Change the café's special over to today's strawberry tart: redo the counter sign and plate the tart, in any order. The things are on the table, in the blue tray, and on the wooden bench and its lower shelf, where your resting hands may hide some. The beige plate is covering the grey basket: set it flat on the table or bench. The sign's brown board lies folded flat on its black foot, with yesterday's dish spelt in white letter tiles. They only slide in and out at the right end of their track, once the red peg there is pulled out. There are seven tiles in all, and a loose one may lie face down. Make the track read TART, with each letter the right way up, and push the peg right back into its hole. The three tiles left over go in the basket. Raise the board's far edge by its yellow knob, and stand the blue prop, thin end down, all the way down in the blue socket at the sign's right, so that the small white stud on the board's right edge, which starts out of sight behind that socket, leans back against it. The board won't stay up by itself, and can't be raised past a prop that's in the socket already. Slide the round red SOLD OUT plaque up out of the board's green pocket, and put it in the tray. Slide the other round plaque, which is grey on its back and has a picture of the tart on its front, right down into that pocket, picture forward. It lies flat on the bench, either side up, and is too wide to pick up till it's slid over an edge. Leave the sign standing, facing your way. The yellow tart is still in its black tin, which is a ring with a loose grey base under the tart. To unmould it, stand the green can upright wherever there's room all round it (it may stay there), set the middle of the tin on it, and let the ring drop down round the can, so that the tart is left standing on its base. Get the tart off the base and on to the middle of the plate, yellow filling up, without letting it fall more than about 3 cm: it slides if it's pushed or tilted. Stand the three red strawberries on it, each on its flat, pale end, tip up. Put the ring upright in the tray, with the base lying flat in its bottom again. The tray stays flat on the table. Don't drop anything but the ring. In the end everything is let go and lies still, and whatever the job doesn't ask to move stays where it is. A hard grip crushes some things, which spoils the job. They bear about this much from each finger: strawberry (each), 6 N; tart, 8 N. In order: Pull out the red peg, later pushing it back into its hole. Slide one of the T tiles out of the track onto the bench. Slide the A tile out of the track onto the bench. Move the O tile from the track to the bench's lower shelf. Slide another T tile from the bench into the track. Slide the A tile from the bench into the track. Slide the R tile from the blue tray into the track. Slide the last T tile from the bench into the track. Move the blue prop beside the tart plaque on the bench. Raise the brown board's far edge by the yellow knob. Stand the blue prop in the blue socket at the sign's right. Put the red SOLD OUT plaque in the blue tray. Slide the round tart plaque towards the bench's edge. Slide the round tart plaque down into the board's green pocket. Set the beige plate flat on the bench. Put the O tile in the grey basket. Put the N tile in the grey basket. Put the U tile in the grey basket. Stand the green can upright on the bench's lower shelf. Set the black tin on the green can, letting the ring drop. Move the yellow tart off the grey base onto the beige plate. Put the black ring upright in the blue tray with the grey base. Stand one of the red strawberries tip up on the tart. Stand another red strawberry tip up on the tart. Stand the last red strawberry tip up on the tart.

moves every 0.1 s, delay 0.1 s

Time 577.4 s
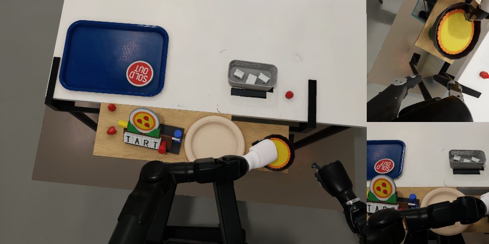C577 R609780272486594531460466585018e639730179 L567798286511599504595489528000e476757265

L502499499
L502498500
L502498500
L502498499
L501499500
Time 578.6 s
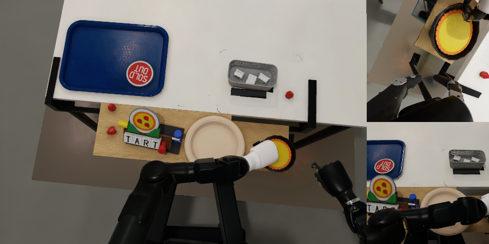C577 R609780272486594531461466585018e639730179 L568798286512599504596487527000e477757265

L501508498
L501509498498500498500
L501509497
L500509498
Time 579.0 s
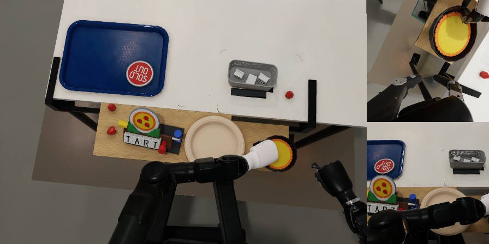C577 R609780272486594531461466585018e639730179 L569800286515599502595485527000e477758264

L500509498e499499501
L500509498e499498501
L499506499
L499502502
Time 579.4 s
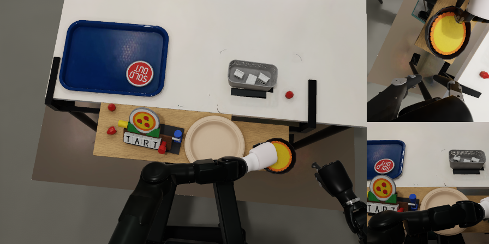C577 R609780272486594531461466585018e639730179 L569803284515599502596485525000e477759264

L499501502499499499520
L499501501499499499520
L498502501499499500513
L498502501499499501505
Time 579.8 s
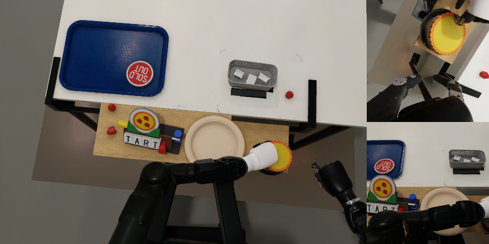C577 R609780272486594531461466585018e639730179 L570802284516599501595484525013e477759264

L498502500
hold
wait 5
R498501499504502501500 L499487502
R496503498508503502500 L499474503
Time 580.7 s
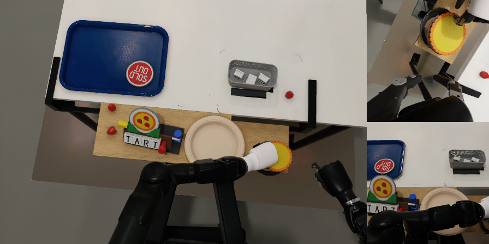C577 R609780272486594532461465585018e639731179 L569802284516599500595485526014e476758264

R491511494511505503500 L490467505500495498500
R487518491513508504500 L479468509498489496500
R488516492508506504500 L481481507498492497500
R488516492506505504500 L476488506497493498500
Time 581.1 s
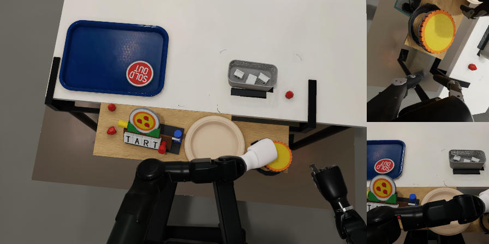C577 R606782272487587548468451581018e636739174 L566791285519598500593482534014e472757267

R490514494509505502500 L469489506496492498500
R486515494510505503500 L463486509496490497500
R489515493505504503500 L473492508498493498500
R489514495506504503500 L474493507498494498500
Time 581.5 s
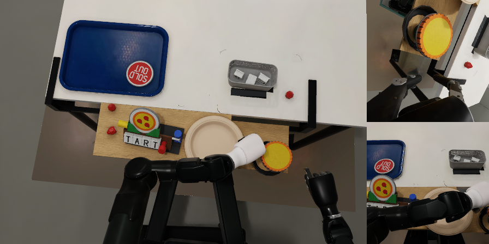C577 R603786270488580559474441576018e630749168 L555786288522598498588481544014e463758267

R489514495509505502500 L468491507497493498500
R487519494509506504500e466543482 L463488508496491497500e472512492
R491516494505504503500e470534484 L472493507497493498500e482514490
R490514495506505504500 L474495505497494498500
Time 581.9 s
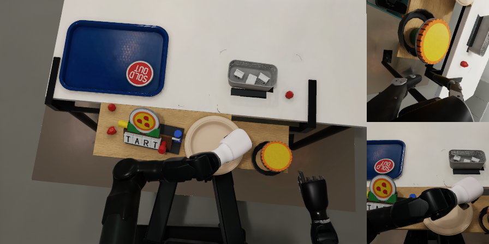C577 R599791269490573568479432570018e622760164 L544781290526597496582480553014e455760267

R489513496509506503500 L469493506498494498500
R487518495510506503500 L462489510498492498500
R490516495505504503500 L472494508498494499500e483508492
R490515497505504503500e466525492 L473494507498494499500e485509490
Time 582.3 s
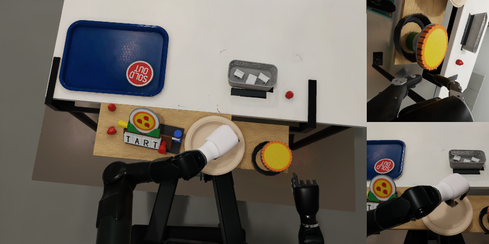C577 R595795268493563577485423562018e611771161 L533778293528596495577480561014e447762264

R489513498509505502500e459529494 L469493506497493498500
R486517497510507504500 L464490507497492497500
R488514497506504503500 L472494508498494499500
R490513498506504503500 L472495507498494499500
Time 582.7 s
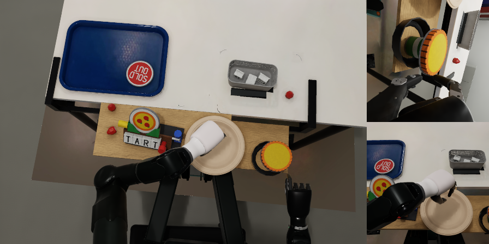C577 R591799267496554584490416553018e599780159 L523774295532595494571480567014e440764262

R490513499509505502500 L468492507498493498500e480502492
R488516500510506502500e459522506 L462490509498491498500e476501491
R489512501506504502500e466517505 L472495506498494499500
R491511503506505504500 L472495506498494499500
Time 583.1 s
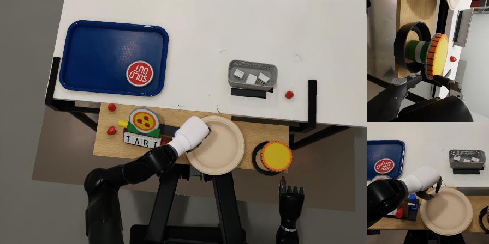C577 R588803266501544590494410544018e589785161 L512771298535594494565481574014e432764260

R491510503509505503500 L467493507497493498500
R489513504510505502500 L460491510497491498500
R490510504506504502500 L471495508498493500500
R493507506504503502500e476509512 L472495507498494500500
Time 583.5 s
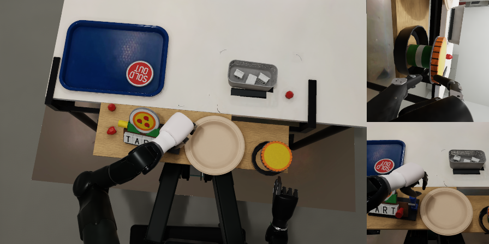C577 R585807267505533594499406533018e579790165 L501768300538592494557482580014e424762257

R496503506505502501500e477508513 L468493506497493498500
R496504507505503502500 L461491509498491498500
R496503506503502502500 L470495507498493499500
R497502504 L471496507498493499500
